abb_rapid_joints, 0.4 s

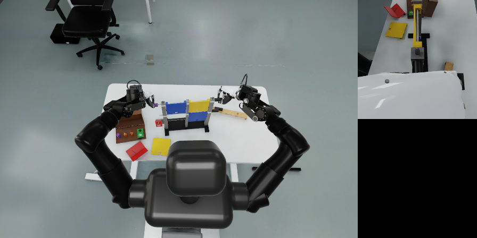R joints 113 -43 -21 76 -29 21 -23, 505 -165 299, -9 65 -75, 99 12 -1, 17, tips -54 118 196, -56 174 188, -64 128 153, -84 130 144, -104 131 134. L joints -134 34 46 -83 13 -25 29, 460 187 299, -10 -51 -85, 97 12 -19, 17, tips 38 130 191, 45 178 196, 56 130 159, 76 134 150, 96 137 141. Camera -93 30 1190, 47 2 -88, 3 -100 -1
T_ROB_R: MoveAbsJ [112.7,-43.1,-21.1,75.8,-29.5,21.4,-22.8], vmax, fine, tool0;
T_ROB_R: g_MoveTo 17.3;
T_ROB_R: Set_thumb [-54.1,118.3,195.9];
T_ROB_R: Set_index [-55.9,173.5,187.6];
T_ROB_R: Set_middle [-63.5,128.3,152.6];
T_ROB_R: Set_ring [-84.0,130.5,144.3];
T_ROB_R: Set_little [-103.5,130.9,133.9];
T_ROB_L: MoveAbsJ [-133.7,34.1,45.8,-82.8,12.7,-24.9,28.6], vmax, fine, tool0;
T_ROB_L: g_MoveTo 17.1;
T_ROB_L: Set_thumb [38.2,129.6,190.7];
T_ROB_L: Set_index [44.9,177.9,195.6];
T_ROB_L: Set_middle [55.6,130.4,159.0];
T_ROB_L: Set_ring [75.7,134.3,150.0];
T_ROB_L: Set_little [95.6,137.5,141.0];

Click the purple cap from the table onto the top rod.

T_ROB_R: MoveAbsJ [112.8,-43.0,-21.0,76.0,-29.4,21.4,-22.9], vmax, fine, tool0;
T_ROB_R: g_MoveTo 0.0;
T_ROB_R: Set_thumb [-54.0,118.0,195.9];
T_ROB_R: Set_index [-55.9,173.3,187.7];
T_ROB_L: MoveAbsJ [-135.5,30.7,49.2,-82.2,9.8,-23.9,26.5], vmax, fine, tool0;
T_ROB_L: g_MoveTo 0.0;
T_ROB_L: Set_index [44.9,177.8,195.6];
